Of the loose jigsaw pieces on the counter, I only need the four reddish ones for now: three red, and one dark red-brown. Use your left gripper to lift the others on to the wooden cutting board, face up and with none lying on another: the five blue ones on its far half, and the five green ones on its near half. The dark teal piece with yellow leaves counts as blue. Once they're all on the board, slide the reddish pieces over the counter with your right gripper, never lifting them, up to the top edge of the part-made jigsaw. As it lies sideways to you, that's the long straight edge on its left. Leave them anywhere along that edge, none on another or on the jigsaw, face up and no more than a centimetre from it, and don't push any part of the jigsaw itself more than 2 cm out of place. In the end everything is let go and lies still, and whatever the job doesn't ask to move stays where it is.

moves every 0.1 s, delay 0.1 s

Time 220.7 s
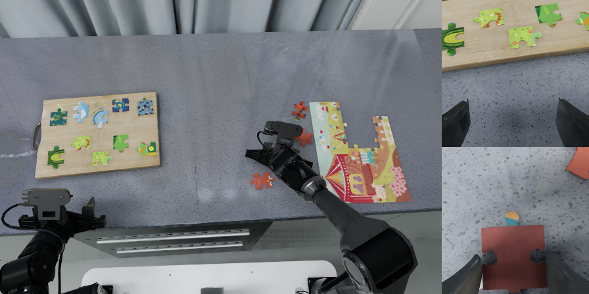C566 R546717340508588546597503477044 L421694300496569572600503503069

R549515485490513497500 L498514504493500498500
R550514485490511497500 L498513505493500498500
R548514485490510497500 L498513505493500498500
R533513477492506496500 L499514504493500498500
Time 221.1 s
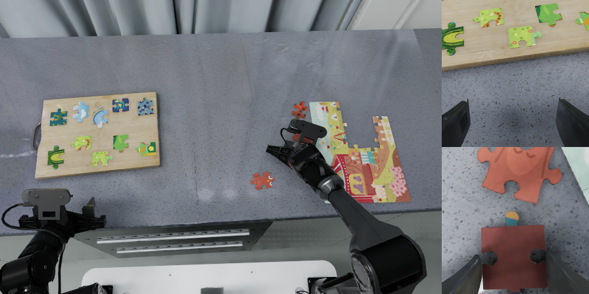C566 R561717339513590541593503464044 L421693300496569572600503502069

R519511469494502495500 L498514504492499498500
R510511473494500495500 L498514504492499498500
R507511482495500496500 L498514504493499498500
R505510490495500496514 L499514504493500498500
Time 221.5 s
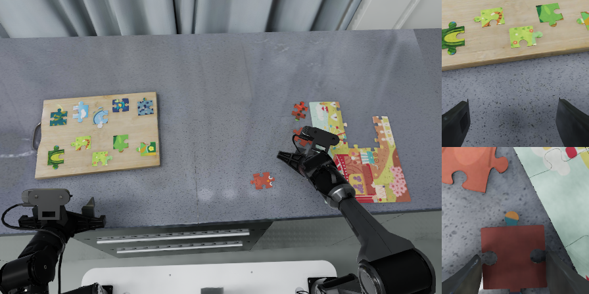C566 R563717334515590540593501463044 L421694300496569572600503503069

R505510492495500497512 L499514504493500498500
R505510492495500497506 L498514504493500498500
R505510493495500497500 L498514504493500498500
R505510493495500497500 L499514504493500498500
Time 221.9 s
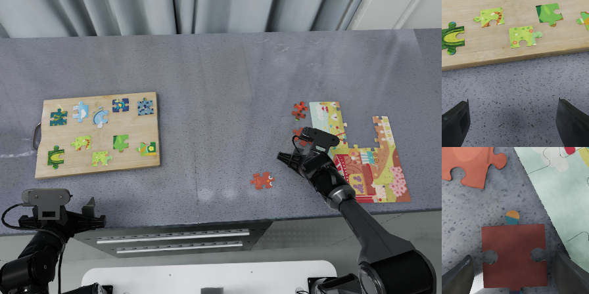C566 R563717334515590540593501463055 L421693300496569572600503503069

R505510493495500497500 L499514504492500498500
R505503493496501499500 L499514504492499498500
R504496494497502501500 L498514504492499498500
R501479492497501501516 L498514504493499498500
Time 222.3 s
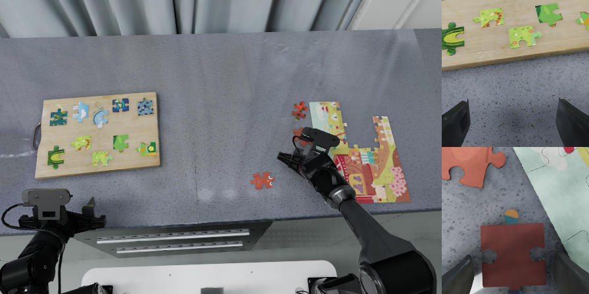C566 R564717333515591539592502462055 L421694300496570572600503503069

R497464492498499499516 L498514504493500498500
R497472494498498498509 L498514505493500498500
R499487495497498498500 L499513505493500498500
R502501498497498497500 L498514504492500498500
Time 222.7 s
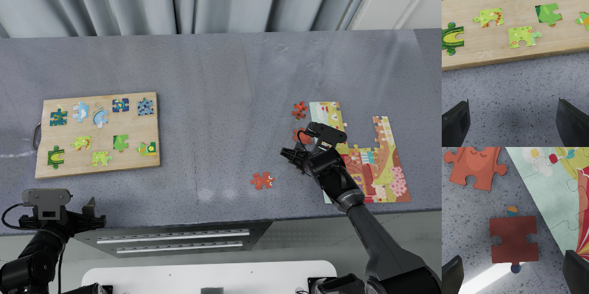C566 R563707331513591539592503461071 L421693300496569572600503502069

R504505500498499497500 L498514504493499498500
R503504501499499497500 L498514504493499498500
R503504501499499497500 L498514504492499498500
R503504501498499497500 L498514504493499498500
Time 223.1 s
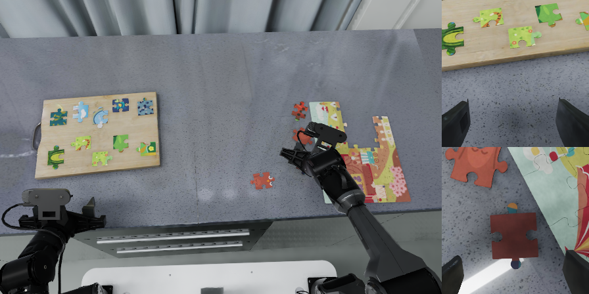C566 R563707331513591539592503461071 L421693300496569572600503503069

R503504501498499497500 L498514504493500498500
R503504501499499497500 L498514504493500498500
R503504501499499497500 L498514504493500498500
R503504501498499497500 L499514504492500498500
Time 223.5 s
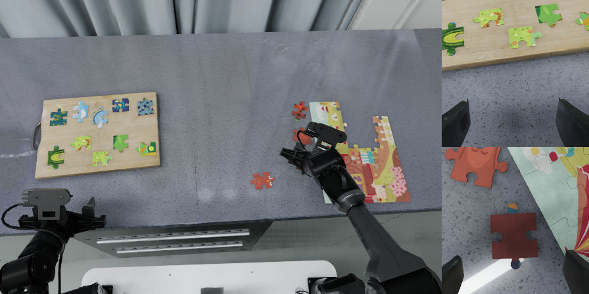C566 R563707331514591539592503461071 L421693300496569572600503502069

R503504501498499497500 L499514504492499498500
R503504501499499497500 L499514504492499498500
R503504501498499497500 L498514504492499498500
R503504501498499497500 L498513505493500498500
